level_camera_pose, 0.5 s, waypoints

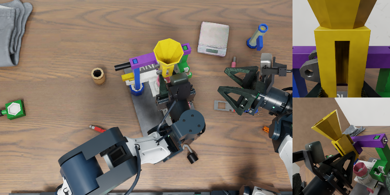R 198 652 270, -90 2 43, 38 53 76, 91. L 54 716 318, -29 0 96, 96 -1 29, 30. Camera 925, 0 95 33, 100 0 0
R549663317410502543538553576091 L513679329471500596596499529030

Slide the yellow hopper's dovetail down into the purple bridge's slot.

R549663317410502543538552576091 L513681329471500596596499529000
